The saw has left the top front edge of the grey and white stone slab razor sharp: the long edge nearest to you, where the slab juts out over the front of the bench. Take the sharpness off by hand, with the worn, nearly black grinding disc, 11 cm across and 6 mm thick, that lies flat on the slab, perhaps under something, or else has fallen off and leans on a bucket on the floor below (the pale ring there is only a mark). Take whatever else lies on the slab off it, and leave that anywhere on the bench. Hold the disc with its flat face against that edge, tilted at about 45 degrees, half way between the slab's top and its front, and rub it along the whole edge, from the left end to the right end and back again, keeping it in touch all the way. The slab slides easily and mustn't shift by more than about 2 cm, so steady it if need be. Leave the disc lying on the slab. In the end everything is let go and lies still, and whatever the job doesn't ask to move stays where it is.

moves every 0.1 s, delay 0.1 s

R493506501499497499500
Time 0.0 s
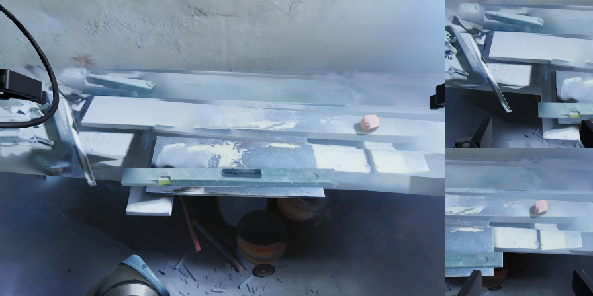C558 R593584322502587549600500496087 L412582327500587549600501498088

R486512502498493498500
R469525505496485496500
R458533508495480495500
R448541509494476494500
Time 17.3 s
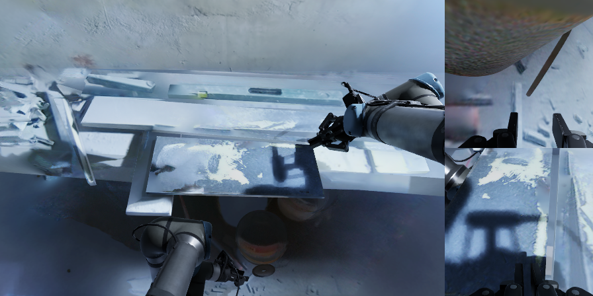C558 R563670359424565492490500600010 L520853290581558498541440431039

L512494508523511480500
L512493507526511482500
L509493504523508487500
L507494502519506491500
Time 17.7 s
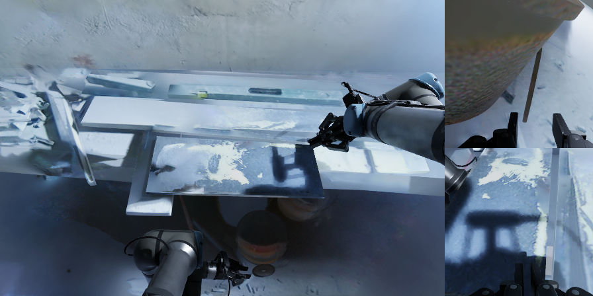C558 R563670359424565492490500600010 L524851293592538501518459411039

L502496501509503496500
L501499500504501498500
hold
hold
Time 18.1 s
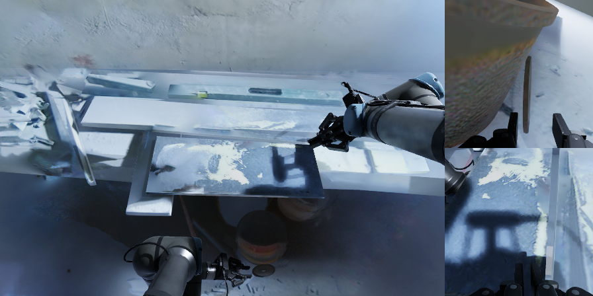C558 R563670359424565492490500600010 L525850293594535502515466407039

hold
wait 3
L503501501
L507502501500501500500
L511504500
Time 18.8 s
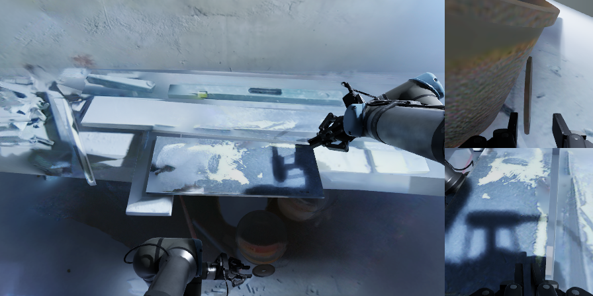C558 R563670359424565492490500600010 L526850293594534502514466407039

L513506499
L514506498
L515506498
L515506498
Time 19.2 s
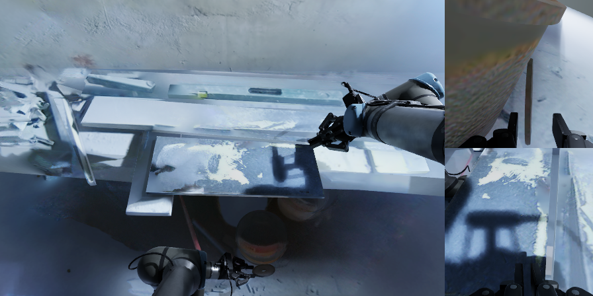C558 R563670359424565492490500600010 L531852293594534501514466407039

L514506499
L511505498
L509504499
L505503498
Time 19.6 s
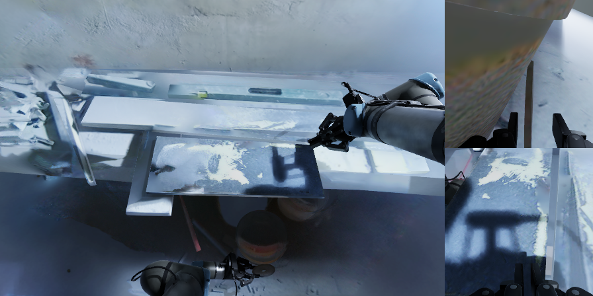C558 R563670359424565492490500600010 L535854293594534501514466407039

L502502499
L499501499500500501461
L499501499500500501461
L500500500500500500462
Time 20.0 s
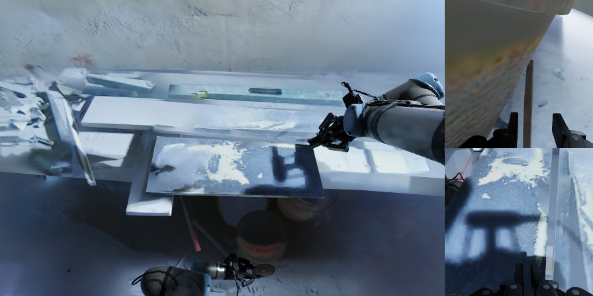C558 R563670359424565492490500600010 L536854293594535501514466407024

L500500500500500500476
L500501499499500500490
L500501499500500500493
L500500501500500500493
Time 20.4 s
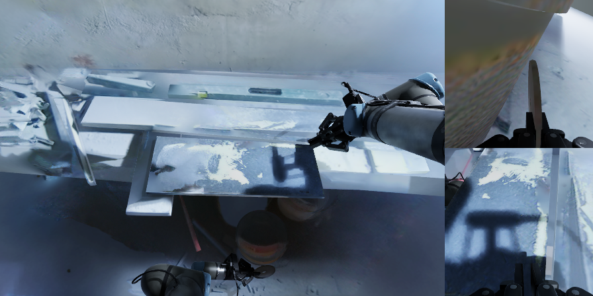C558 R563670359424565492490500600010 L536854293594535501514466407007

L500500499500500500493
hold
hold
hold
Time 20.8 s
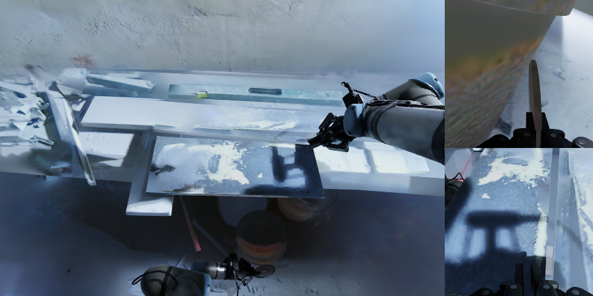C558 R563670359424565492490500600010 L536854293594535501514466407007

hold
L500498498
L500496496
L501493491
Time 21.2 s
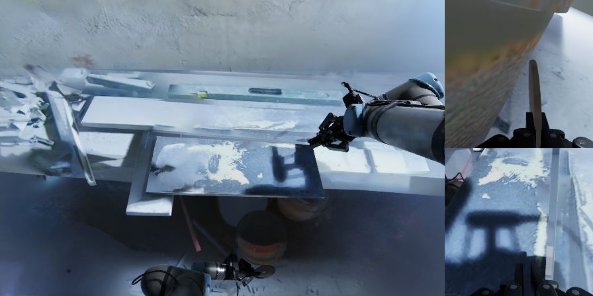C558 R563670359424565492490500600010 L536854292594535501514465407007

L501491488
L501489483
L501488481
L501491484
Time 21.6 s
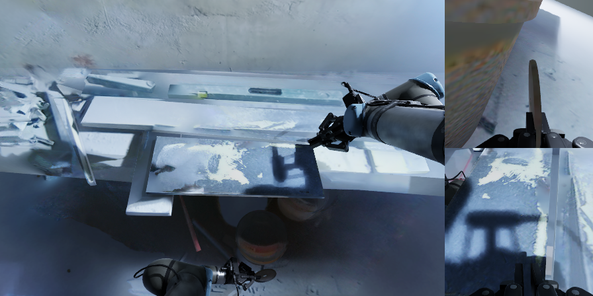C558 R563670359424565492490500600010 L536850286594535501514465407007

L501493488
L501497495
L501498498
hold
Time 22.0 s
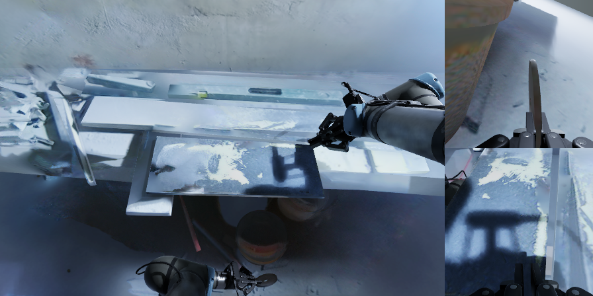C558 R563670359424565492490500600010 L536849283594535501514466407007

hold
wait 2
L501496499500499502493
L503493498501498504493
L507483495500494509493
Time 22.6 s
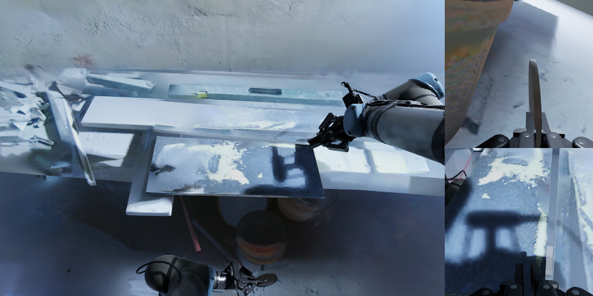C558 R563670359424565492490500600010 L537847282593537502516466407007

L510476493500491513493
L510466491497487516493
L509464491496485516493
L505458491493482516493
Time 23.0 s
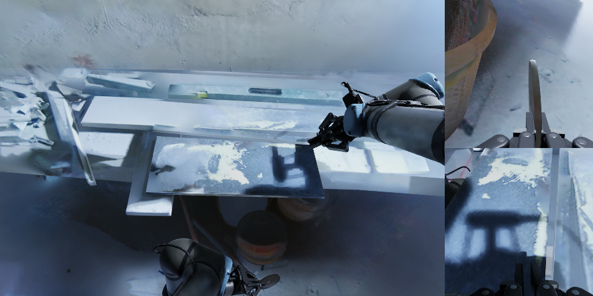C558 R563670359424565492490500600010 L540837279583554514535468412007

L502455491492480517493
L496446491488476518493
L493440491486474518493
L488434493484472517493
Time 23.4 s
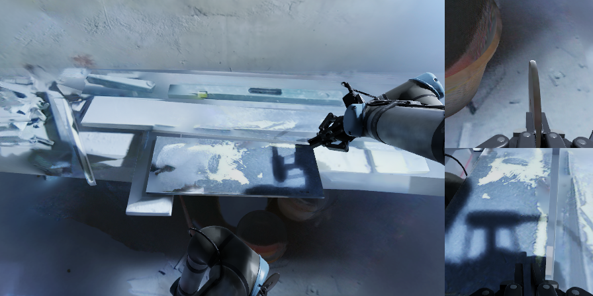C558 R563670359424565492490500600010 L539818275563574526566468432007

L486434494483471517493
L483436496482471515493
L482438498482472513493
L479439501482471511493
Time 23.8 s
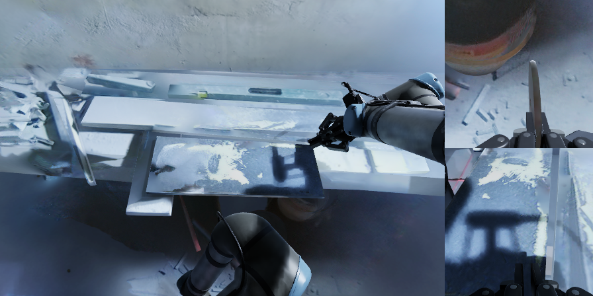C558 R563670359424565492490500600010 L533795274536590525591472468007

L478438502482470510493
L476438504482468509493
L475439504483468509493
L476442504483468508493
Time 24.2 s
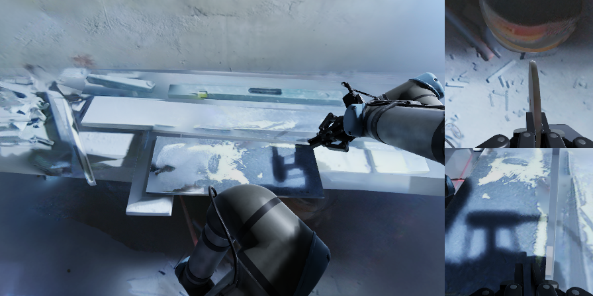C558 R563670359424565492490500600010 L524772274516598514598482512007

L476445504484468507493
L476447505485468506493
L475448505486469507493
L475448505487469507493
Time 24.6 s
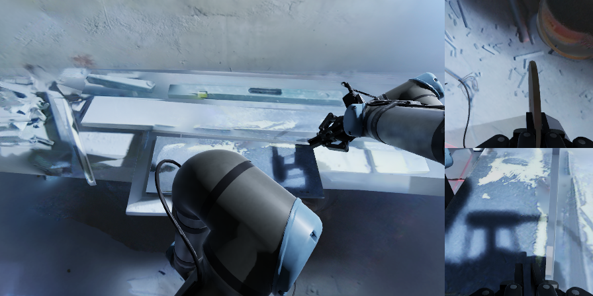C558 R562670359424565492490500600010 L515752276505600498585497552007

L475448506488469508493
L472445506488467508493
L471443507488467509493
L467439509488466510493
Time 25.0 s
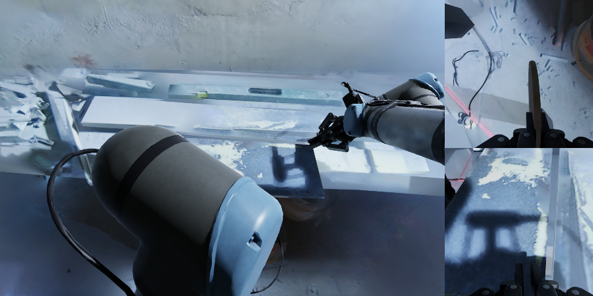C558 R562670359424565492490500600010 L504732277498598482557516581007

L466438510488467511493
L464438512488469510493
L464440514488471509493
L463442518489475507493
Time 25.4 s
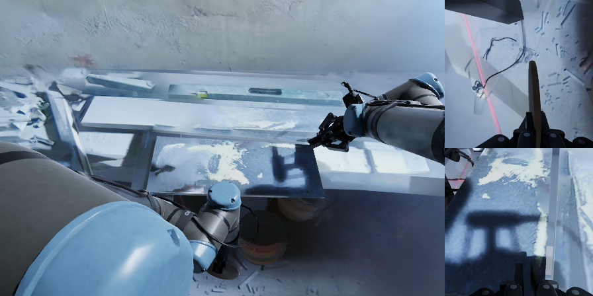C558 R562670359424565492490500600010 L491709281495594466518535592007

L463442520489477506493
L462444523489482504493
L462445526488484502493
L460449529488487499493
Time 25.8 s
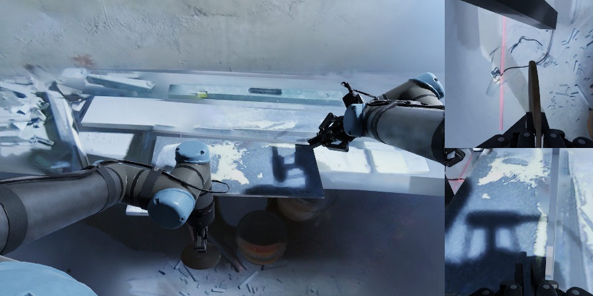C558 R562670359424565492490500600010 L479691288499588453494547588007

L460450532488488497493
L459454536489491494493
L458456539490493491493
L457460543491495488493
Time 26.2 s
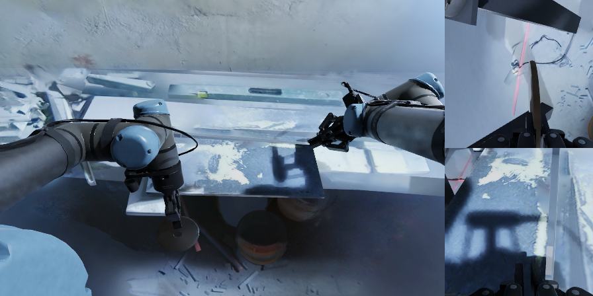C558 R562670359424565492490500600010 L462671302513579440485561578007

L456463546492496486493
L455467550494497484493
L454470550495497482493
L461481545497497484493
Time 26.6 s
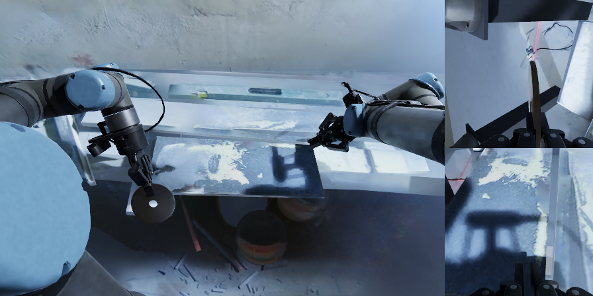C558 R562670359424565492490500600010 L446658319530569434495570572007

L468491539498498486493
L483508527500499492493
L491519519500499496493
L499521509
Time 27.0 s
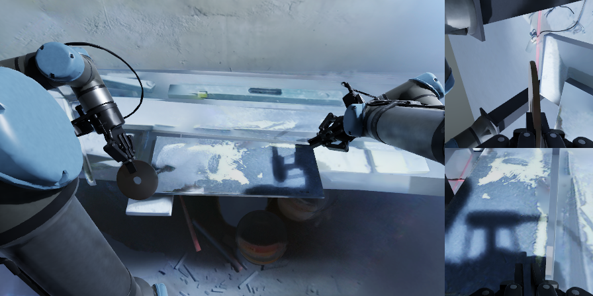C558 R562670359424565492490500600010 L437659331539564435502570571007

L500516506
L500507503
L500504502
hold
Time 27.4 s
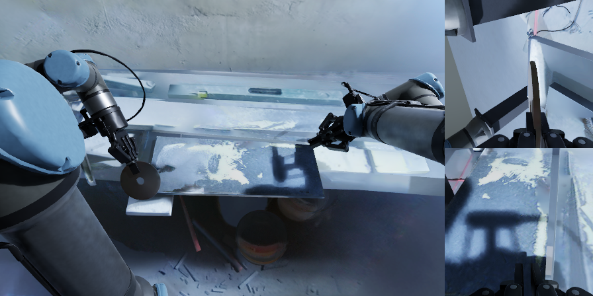C558 R562670359424565492490500600010 L437663332540564434502571571007

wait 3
R500502500 L500501501
R500505500 L500502502
R500510501 L500504504
R500515500 L500506506
R500515500 L501507507
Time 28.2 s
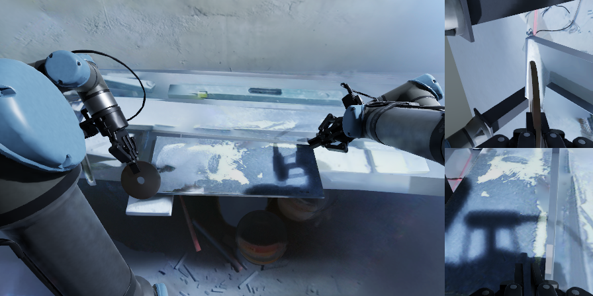C558 R563672359424565492490500600010 L437664333540564434502571571007

R500513499 L501507507
R500509500 L501506506
R500507500 L500505505
R500505500 L500503503
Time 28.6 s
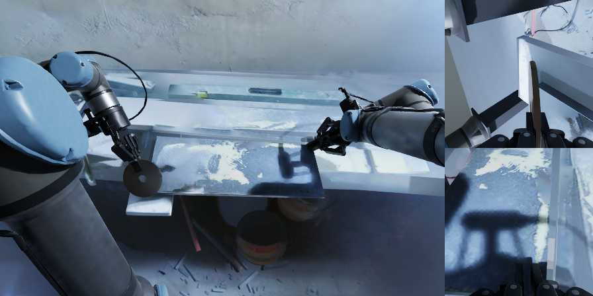C558 R563676359424565492490500600010 L437666336540564434502571571007

R500504500 L500502502
R500502499
hold
hold
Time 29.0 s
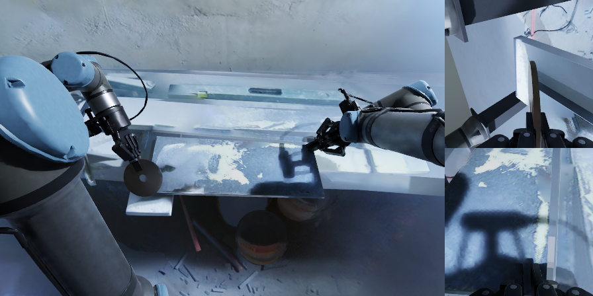C558 R563677359424565492490500600010 L437667336540564434502571571007

hold
hold
R500501500
hold
R500502500
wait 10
R500502500
R500502500
R500502499
R501502499
R501502499
R501502499
R501502499
R501502499
R501502499
R501502499
R501502499
R501502499 L500500501
R501502499 L500500502
R501502499 L500500502
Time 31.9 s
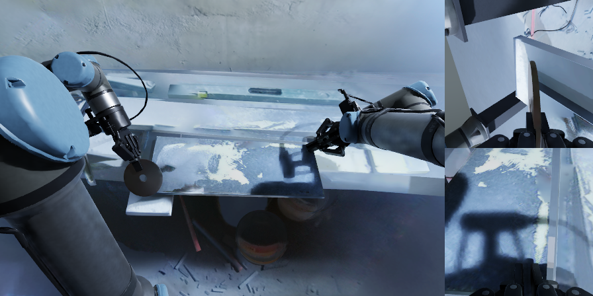C558 R562677359424564493490500600010 L437667336540564434502571571007

R501502499
R501502499
R501502499
R501502499
R501502499
R501502499
R501502499
R501502499 L506500500
R501502499 L512500500
R501502499 L517500500
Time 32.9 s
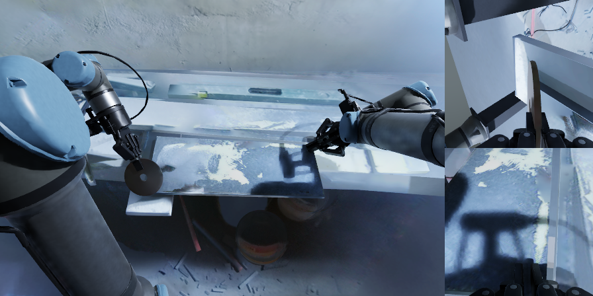C558 R562677359424564493490500600010 L439667337540564434502571570007

R501502499 L517500499
R500502499 L517499499
R500502499 L516499499
R501502499 L517499500
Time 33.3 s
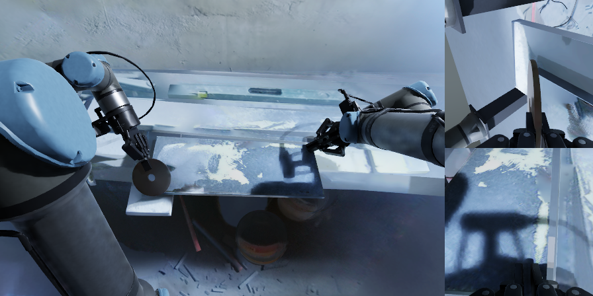C558 R562677359424564493490500600010 L445667337540564434502571571007

R501502499 L515500499
R501502499 L515500499
R500502499 L515500499
R501502499 L517499499
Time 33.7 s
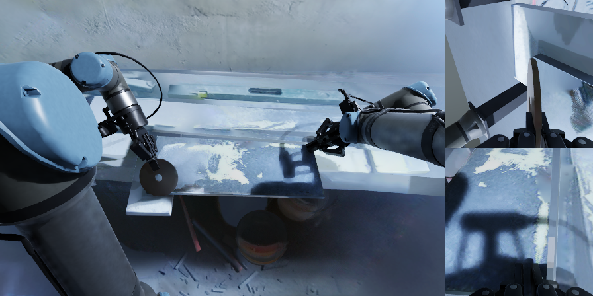C558 R562677359424564493490500600010 L451667337540564434502571570007

R501502499 L517499499
R501502499 L517499500
R500502499 L516500500
R500502499 L516500500
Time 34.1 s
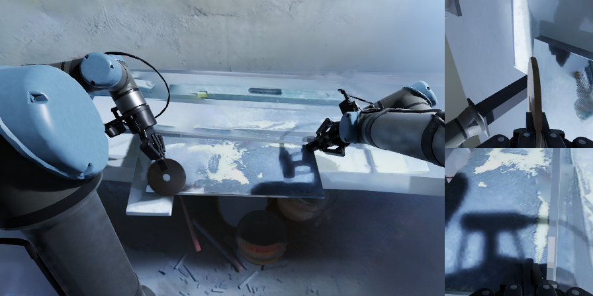C558 R562677359424564493490500600010 L456667337540564434502571571007

R501502499 L515500500
R501502499 L515500500
R501502499 L515500500
R500502499 L516500500
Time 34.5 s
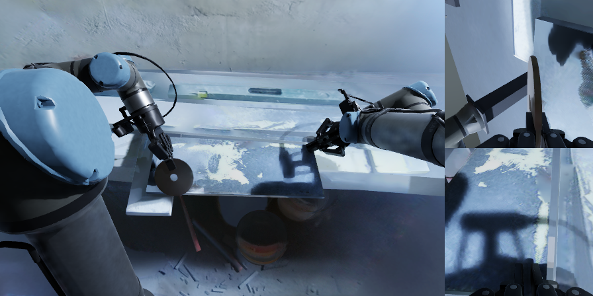C558 R562677359424564493490500600010 L462667337540564434502571571007

R501502499 L517500500
R501502499 L517500500
R501502499 L516501499
R501502499 L516501499
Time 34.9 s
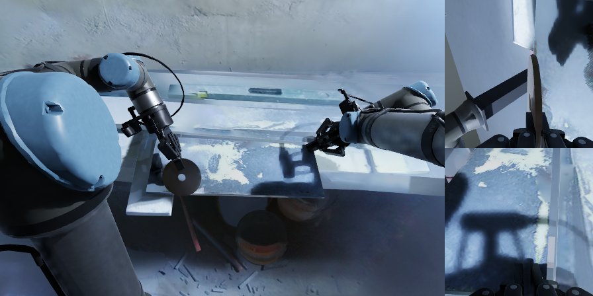C558 R562677359424564493490500600010 L469666337540564434502571571007

R501502499 L515501499
R500502499 L515501499
R500502499 L515500499
R501502499 L516500499
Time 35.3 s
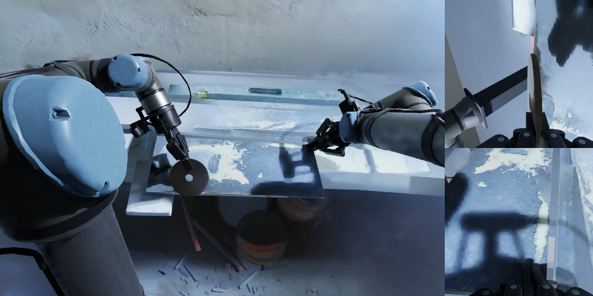C558 R562677359424564493490500600010 L474667336540564434502571571007

R501502499 L516500499
R501502499 L516501500
R501502499 L516501501
R501502499 L516500500
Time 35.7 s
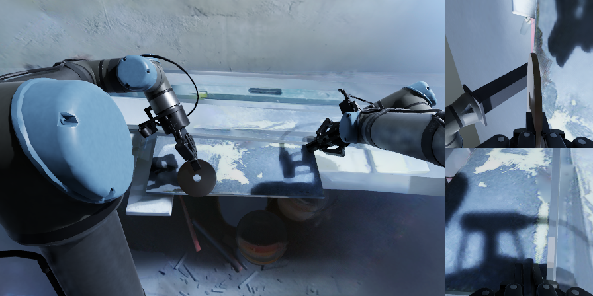C558 R562677359424564493490500600010 L479667336540564434502571570007

R501502499 L515500500
R501502499 L515501499500499499493
R500502499 L515502499
R501502499 L516502498500499498493
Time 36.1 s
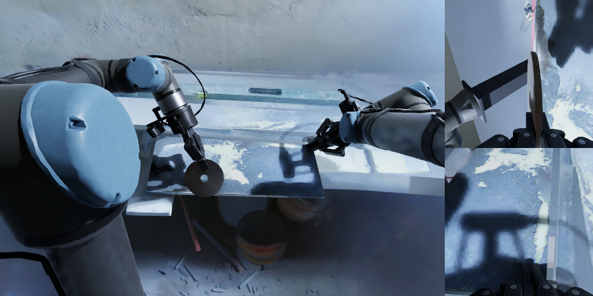C558 R562677359424564493490500600010 L485667336541564434502571570007

R501502499 L517502497
R501502499 L517502497500499498493
R501502499 L516502497
R501502499 L516502497500498499493
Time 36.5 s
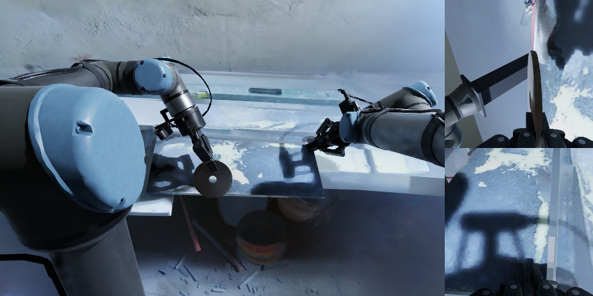C558 R562677359424564493490500600010 L491667335543563435503571570007

R500502499 L514502498
R500502499 L515502498500498499493
R501502499 L515502498
R501502499 L516502497500499498493
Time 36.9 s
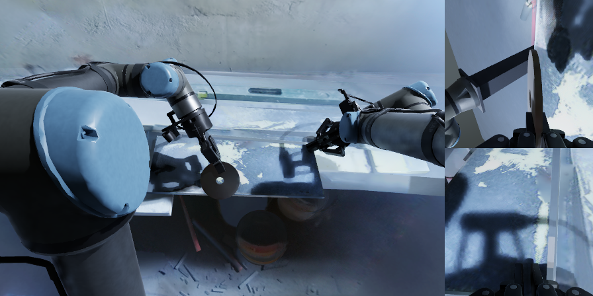C558 R562677359424564493490500600010 L497668334545562436502571570007

R501502499 L516502497
R501502499 L516502497500499498493
R501502499 L516502497
R501502499 L516502498500499499493
